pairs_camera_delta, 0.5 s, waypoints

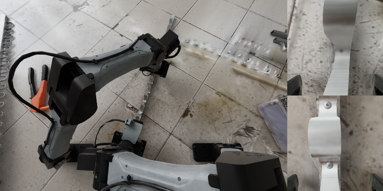R -50 185 495, 11 3 99, 95 29 -11, 77. L 53 -127 589, 9 2 100, 95 31 -9, 77. Camera 547, -1 -30 -95

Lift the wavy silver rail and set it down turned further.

R: position x=+30 y=-51 z=-88 rotation rx=+0.9 ry=+0.4 rz=+1.0 grip=+2 | L: position x=-16 y=-16 z=-94 rotation rx=+0.6 ry=+1.8 rz=+0.5 grip=+1
